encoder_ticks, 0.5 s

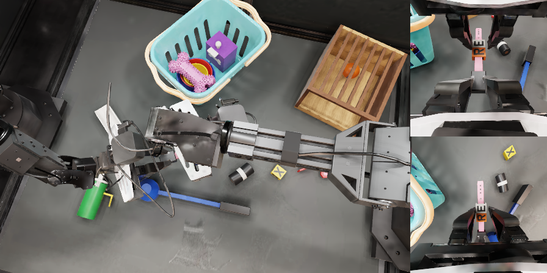R joints 0 42 -31 -11 95 150, 40 16 75, 17 -26 -95, -86 -51 -1, 39. L joints -22 4 54 99 42 -138, 1 91 72, 41 -71 -58, -86 -50 1, 23. Camera -115 -29 700, 28 8 -96, 24 -97 -1
2043,2526,1696,1920,3127,3752,39,1802,2092,2667,3179,2520,482,23

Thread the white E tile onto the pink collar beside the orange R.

2043,2532,1648,1921,3168,3744,40,1802,2092,2667,3179,2520,482,0
